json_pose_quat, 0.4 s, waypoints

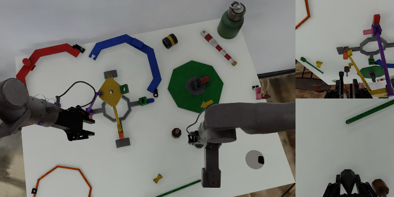R 283 -161 19, 1 0 -100, 25 97 1, 31. L 365 148 160, -12 -50 -86, 98 -17 -3, 26. Camera 156 33 960, 31 -6 -95, -21 -98 0
{"right": {"position": [0.283, -0.161, 0.019], "rotation": [0.004, 0.128, 0.992, 0.002], "gripper": 0.031}, "left": {"position": [0.365, 0.148, 0.160], "rotation": [0.159, 0.734, 0.624, -0.215], "gripper": 0.026}}

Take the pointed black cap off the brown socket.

{"right": {"position": [0.282, -0.162, 0.019], "rotation": [-0.002, 0.130, 0.992, 0.002], "gripper": 0.046}, "left": {"gripper": 0.027}}
